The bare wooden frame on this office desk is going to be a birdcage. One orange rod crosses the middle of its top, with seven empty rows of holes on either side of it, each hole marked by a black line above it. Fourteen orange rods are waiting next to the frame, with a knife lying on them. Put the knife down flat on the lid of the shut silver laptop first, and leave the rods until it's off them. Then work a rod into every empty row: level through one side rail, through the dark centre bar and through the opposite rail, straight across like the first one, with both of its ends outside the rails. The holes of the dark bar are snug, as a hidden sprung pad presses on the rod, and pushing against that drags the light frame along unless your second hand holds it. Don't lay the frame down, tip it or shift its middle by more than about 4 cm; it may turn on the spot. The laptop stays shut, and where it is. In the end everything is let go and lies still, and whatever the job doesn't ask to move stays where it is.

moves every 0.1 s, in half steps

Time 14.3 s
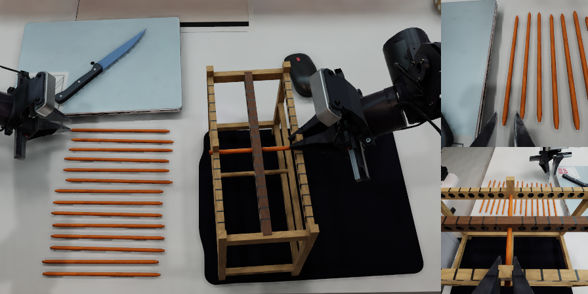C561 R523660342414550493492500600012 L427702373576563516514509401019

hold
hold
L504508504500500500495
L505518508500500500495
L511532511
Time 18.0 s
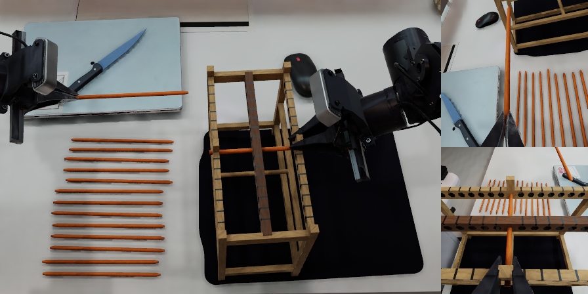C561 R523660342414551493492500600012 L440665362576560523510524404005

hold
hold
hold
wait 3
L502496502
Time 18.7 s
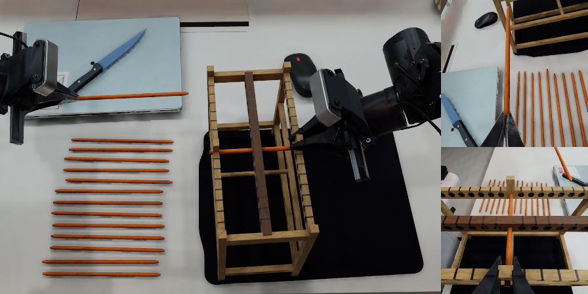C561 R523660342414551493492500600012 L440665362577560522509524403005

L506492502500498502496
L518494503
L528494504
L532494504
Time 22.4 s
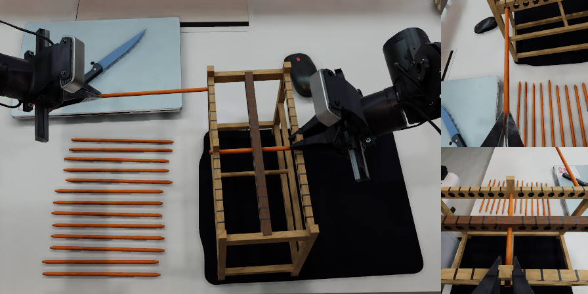C561 R523660342414551493492500600012 L449664363576561523510524403005

L526500504
L544498505
L552500508500502500496
L550498508
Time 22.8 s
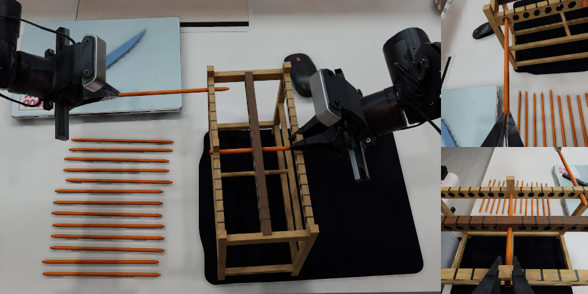C561 R523660342414551493492500600012 L457664363576561522509524403005

L544500507
L540500507
L540500507
L544502507
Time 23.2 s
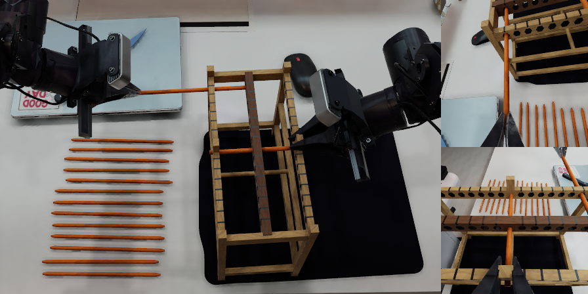C561 R523660342414551493492500600012 L465664364575562522509524403005

L548502506
L556502506
L562500507
L562500507
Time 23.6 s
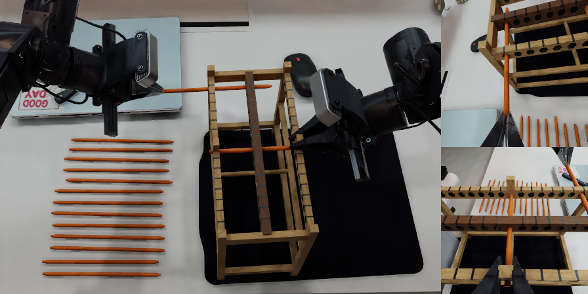C561 R523660342414551493492500600012 L474663365575562523509524403005

L562502509
L564504507
L564502507
L554500506
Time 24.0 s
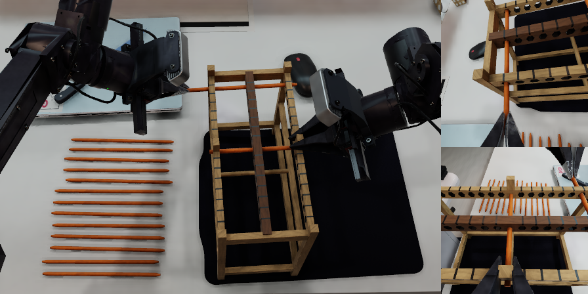C561 R523660342414551493492500600012 L484664366574563523509524403005

L544498505
L526498504
L516498501
L512498501
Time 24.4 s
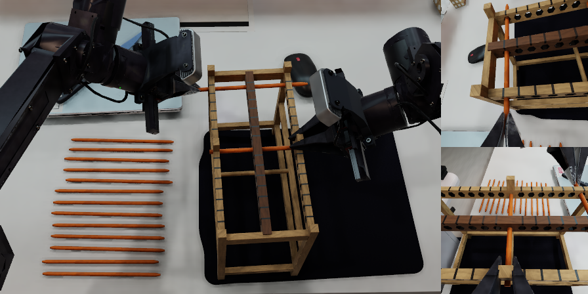C561 R523660342414551493492500600012 L487664366574563523510524403005

L512498501
L510498503
L510498503
L510498501
L506498500
L504498500
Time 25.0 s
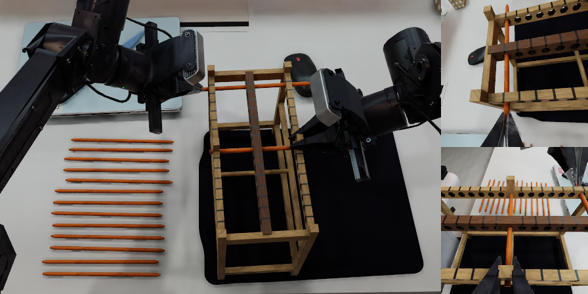C561 R523660342414551493492500600012 L488664367575562523509524403005

hold
hold
L500498500500502500514
L500498500500502500507
hold
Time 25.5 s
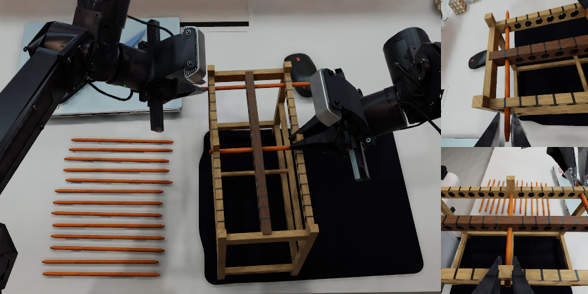C561 R523660342414551493492500600012 L489663367576561522508524403013

L494506500
L492508499
L494506500
L494506502
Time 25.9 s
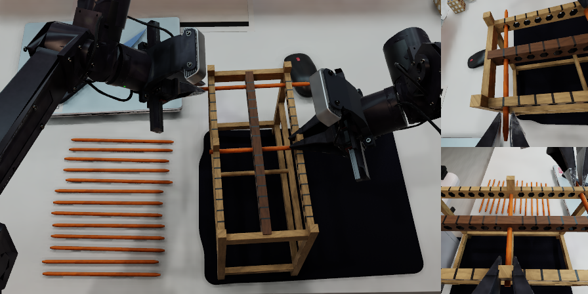C561 R523660342414551493492500600012 L489663366576561522508524403012

L480504500
L466502499
L438508497
L418508496498500498500
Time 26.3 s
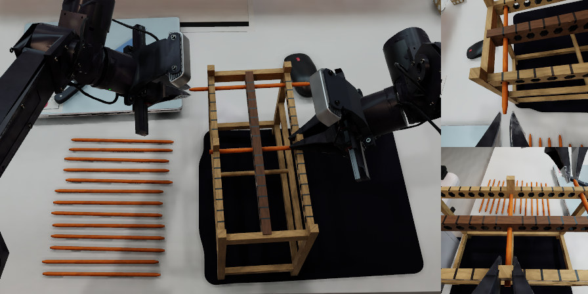C561 R523660342414551493492500600012 L481666367574563522509523403012

L398528498494502498507
L388548499490504497507
L386564501486506497505
L388576501484508497500
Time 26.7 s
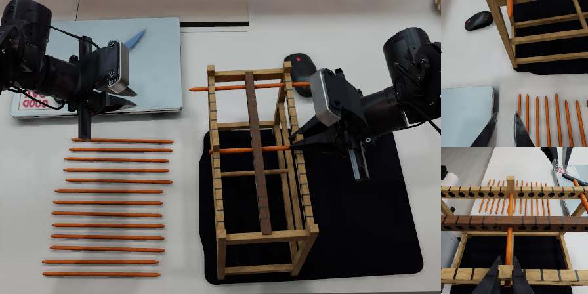C561 R523660342414551493492500600012 L458676368575564518509516402019

L392574502486508495500
L396574500486506495500
L402576500490506495500
L408578501494504496500
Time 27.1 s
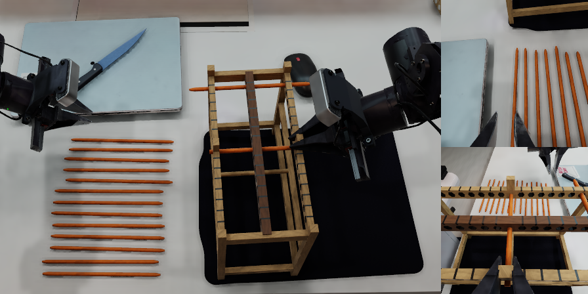C561 R523660342414551493492500600012 L437692369575565512507509401019

L430570501498504494500
L450560500500504494500
L474540500
L494524498
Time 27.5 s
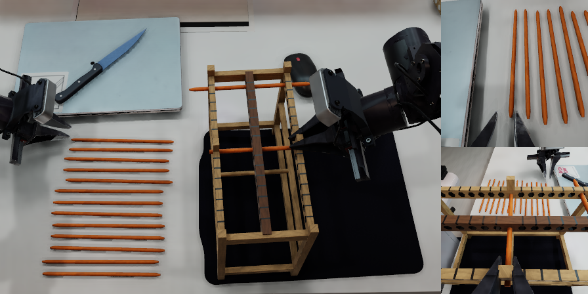C561 R523660342414551493492500600012 L426703370576565511506509401019

L504508498
L504500498
L506498498
L506498498
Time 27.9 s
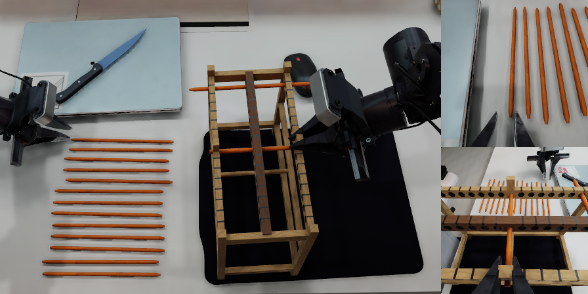C561 R523660342414551493492500600012 L426704370576564511506510401019

L506496498
L506496498
L504498498
hold
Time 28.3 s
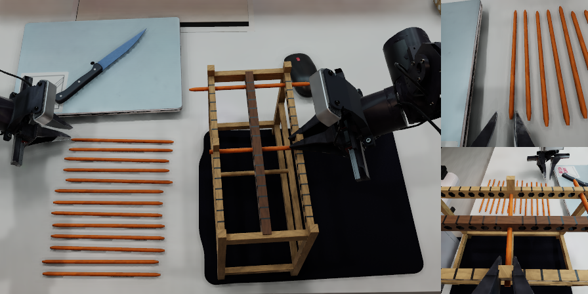C561 R523660342414551493492500600012 L427704370577563511506510401019

hold
hold
hold
L508506501500500500495
L514514501500500500495
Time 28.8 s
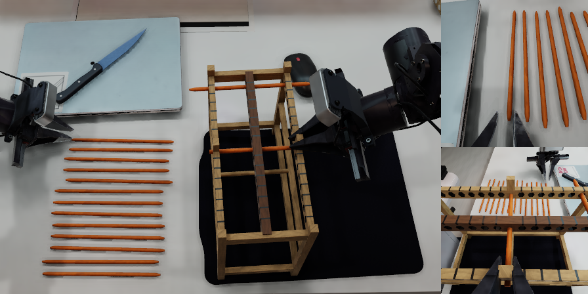C561 R523660342414551493492500600012 L428705369577563510506508401016

L520522502
L522524506
L513520507
L504516506
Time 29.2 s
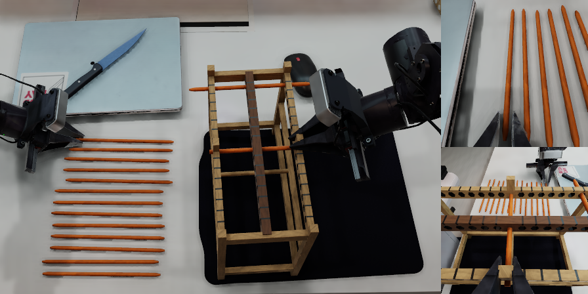C561 R523660342414551493492500600012 L432709369579560510506509401014

L498516504502500506500
L494514502499500510500
L494514500499502510486
L492514499499502510486
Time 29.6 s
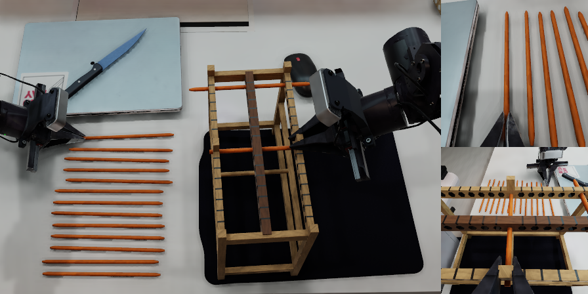C561 R523660342414551493492500600012 L432709370579560511507510401005

L492514497497502510495
L492514497497500510500
L492514497497500508500
L494498496497500508496
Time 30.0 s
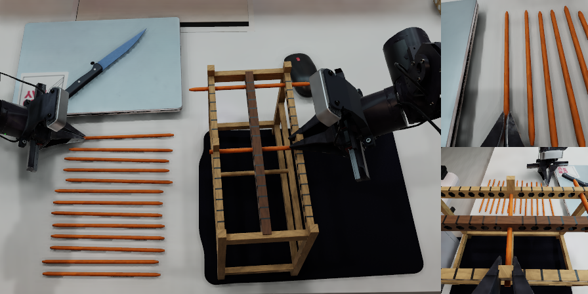C561 R523660342414551493492500600012 L432709370579560511506510401005

L494484496497500508496
L493444491500500506496
L493402487504498502496
L500360480510496495496
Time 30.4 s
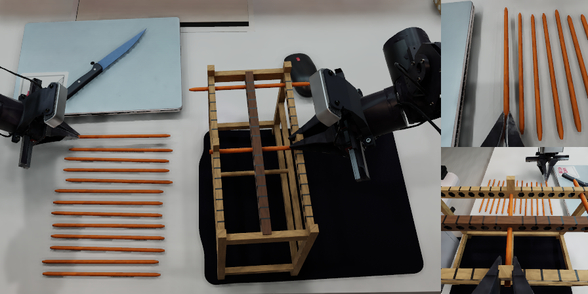C561 R523660342414551493492500600012 L430700368575566510505509401005

L502340474515494491496
L505344464513494489496
L511350461513496487496
L527374464509496487496
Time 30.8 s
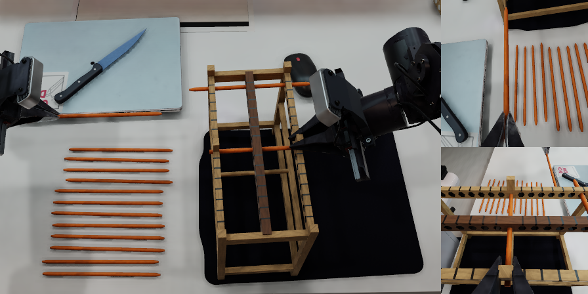C561 R523660342414551493492500600012 L430675361573566516507516402005

L540394471507498487496
L553432488505498486496
L566460497503500486496
L570474507505498488496
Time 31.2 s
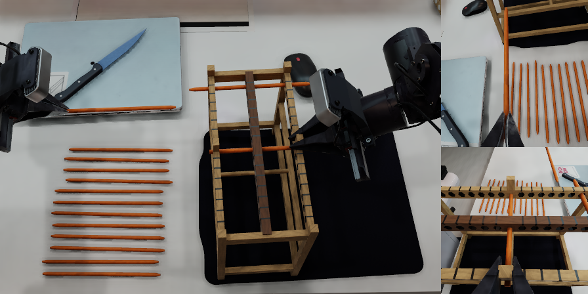C561 R523660342414551493492500600012 L438668358574565516508515402005

L567474509507498489496
L551472510507498489496
L535476509505498490496
L524478506505500490496
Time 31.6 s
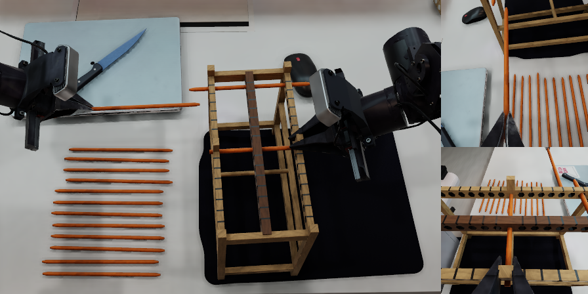C561 R523660342414551493492500600012 L446667359574565517509516402005

L518476503505500490496
L512476503505500490496
L512476501505500490496
L510476501505500490496
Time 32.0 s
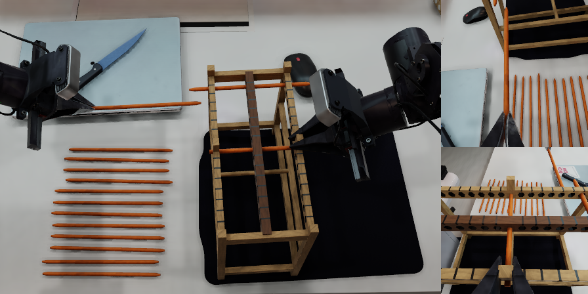C561 R523660342414551493492500600012 L446668359574565518510516402005

L510476501505502490496
L510476501507502490496
L510476501507502490496
L508478501505502492496
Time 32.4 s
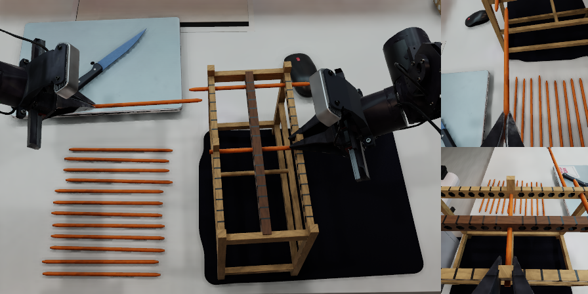C561 R523660342414551493492500600012 L447666360575563519510517402005

L506486500502502494496
L504492500
hold
hold
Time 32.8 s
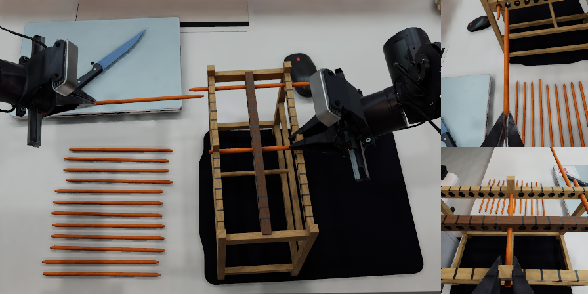C561 R523660342414551493492500600012 L447664360577561519510518402005

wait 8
L502502498
L506506496
L508504497
L506498498
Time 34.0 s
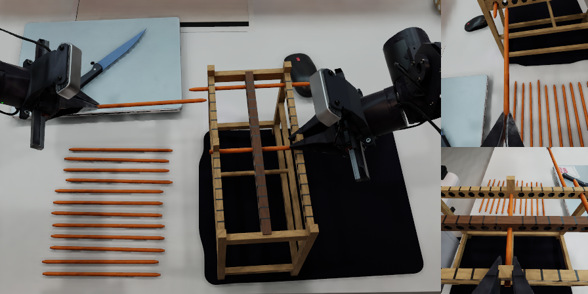C561 R523660342414551493492500600012 L449666359577561518509517402005

L504492500
L504494500
L504496500
L504496500
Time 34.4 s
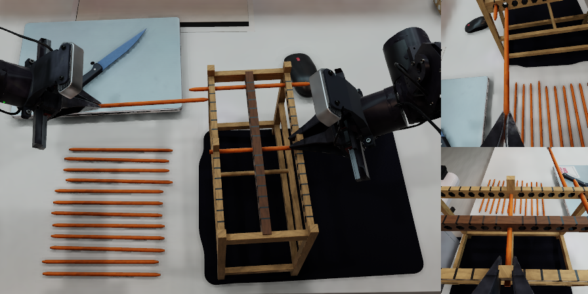C561 R523660342414551493492500600012 L449666359577561518509517402005

L504496500
L504496500
L504496500
L506496500
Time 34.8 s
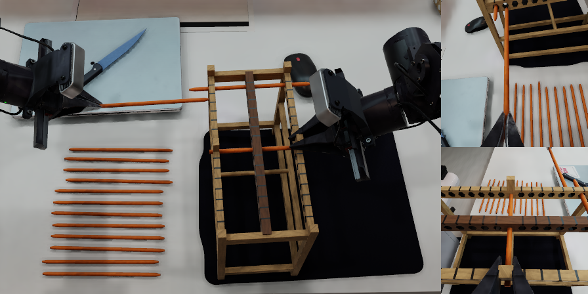C561 R523660342414551493492500600012 L450666359577561518509517402005

L506496500
L508496501
L508496501
L508494501
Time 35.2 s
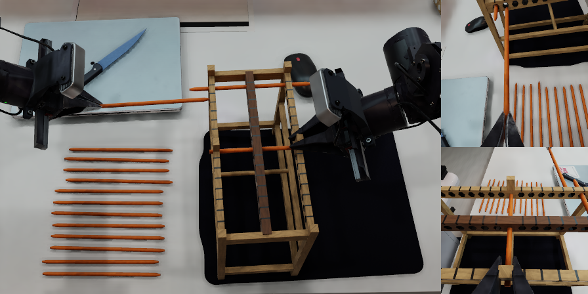C561 R523660342414551493492500600012 L450666359577561518510517402005

L508496501
L508496501
L506494500
L506496500
L506496500
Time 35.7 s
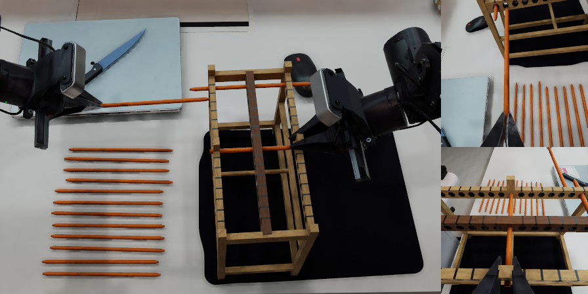C561 R523660342414551493492500600012 L450665359576562519510518402005

L506498500
L506498500
L504498498
L504498498
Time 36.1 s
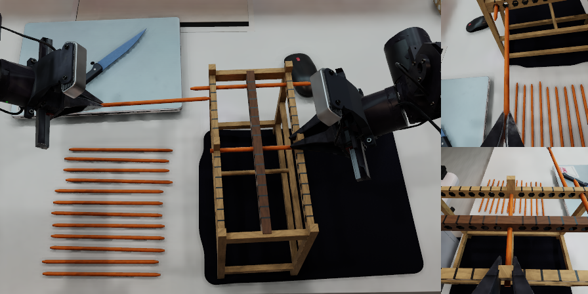C561 R523660342414551493492500600012 L450665359576562519510518402005

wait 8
L498496500
L492494499
L494494498
L494498500
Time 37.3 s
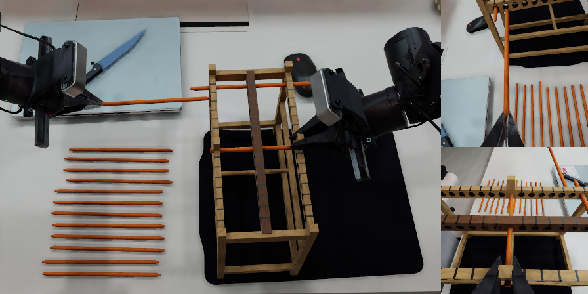C561 R523660342414551493492500600012 L450665359576562519509518402005

L496500500
hold
L498500500
L500500500
L502500500
L506500500
L504500500
L504500500
L504500500
L504500500
L504500500
L504500500
L504498500
L504498500
L504498500
hold
L504498500
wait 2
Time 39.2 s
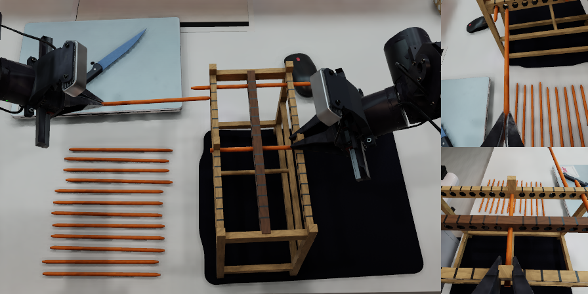C561 R523660342414551493492500600012 L450665359576562519510518402005

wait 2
L498496500
L492496499
L492496499
L494496500
L496496500
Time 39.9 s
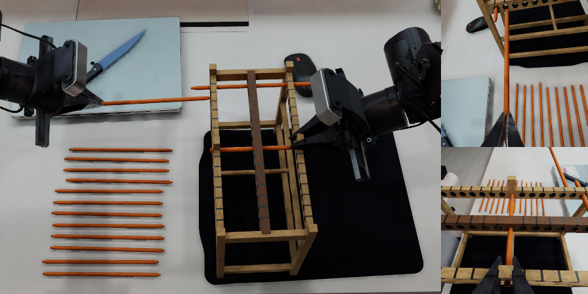C561 R523660342414551493492500600012 L450665360576562519510518402005

L496496500
L498496500
L500496500
L502496500
L504496500
L504496500
L504496500
L504496500
L504496500
L504498500
L502498498
hold
L502496498
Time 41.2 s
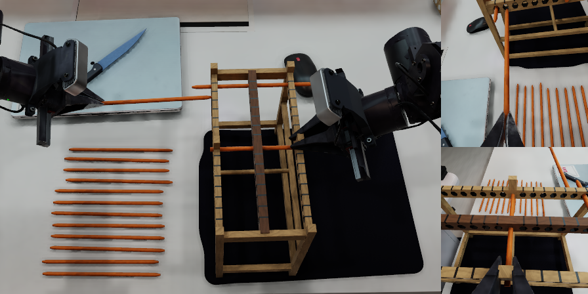C561 R523660342414551493492500600012 L450665360576562519510518402005

L502496498
L502496498
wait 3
L490498497
L480498496
L464498495
L446502496
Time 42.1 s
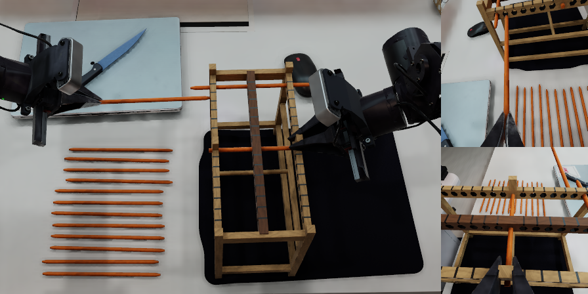C561 R522660341414551492491500600012 L450662359579559518509518402005

L442508498
R508500507 L440520499497494512496
R510500507 L450520502497494512496
R510500507 L456526503497494516496
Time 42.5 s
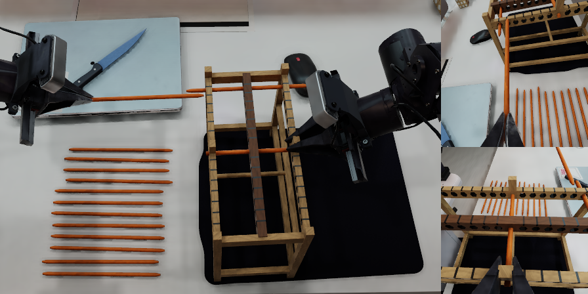C561 R522660341414550492490500600012 L447660358582554517508519402005

R508500507 L460530503497494518496
R506500504 L458530503495492518496
R504500502 L458532505495492518496
L458532505494492520496
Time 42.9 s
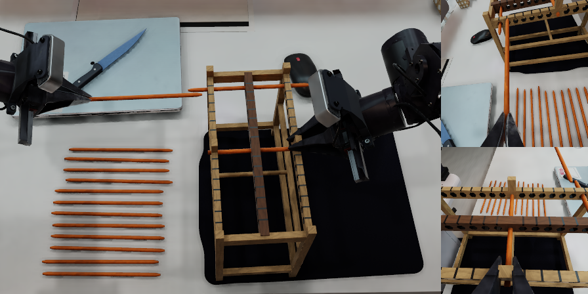C561 R522660341414550492491500600012 L446661359582555518509519402005

L464530503495494518496
L476522500497496516496
L486512501499498510496
L492508501500498506496
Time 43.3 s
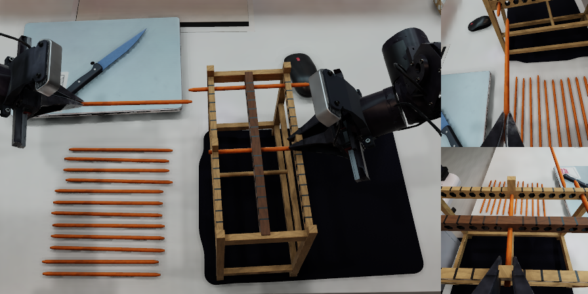C561 R522660342414550492491500600012 L443664359578560518509517402005

L496502500
hold
hold
hold
